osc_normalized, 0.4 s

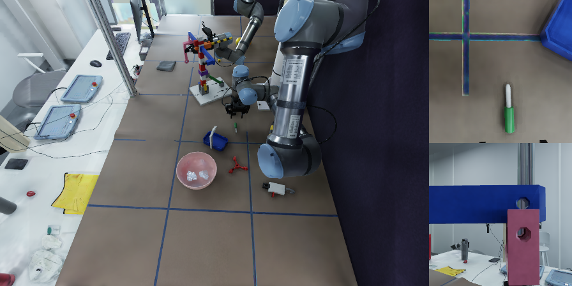R 596 -132 262, 87 49 1, 49 -87 1, 13. L 275 262 85, 0 0 -100, 100 4 0, 57. Camera 360 1117 1016, 3 -58 -82, -100 -4 -2

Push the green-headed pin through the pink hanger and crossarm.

[0.002, -0.001, 0.100, 0.000, 0.000, 0.000, 1.00, 0.000, 0.000, 0.000, 0.000, 0.000, 0.000, -0.31]
